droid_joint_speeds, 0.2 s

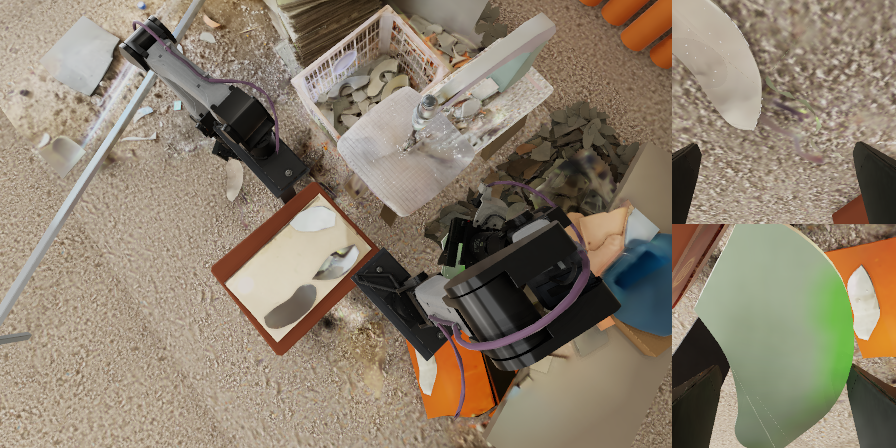R joints -10 88 30 -37 -12 -48, 145 -248 -25, -5 22 -97, 60 -78 -20, 68. L joints 98 182 66 24 6 68, -44 432 -370, 11 -3 -99, 50 -86 8, 84. Camera -91 -108 747, 12 13 -98, 74 -68 0

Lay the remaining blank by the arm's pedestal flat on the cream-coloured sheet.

[0.56, -0.33, 0.12, -0.42, 0.01, 0.00, 0.69, 0.25, 0.34, 0.47, -0.02, 0.01, -0.12, 0.04]
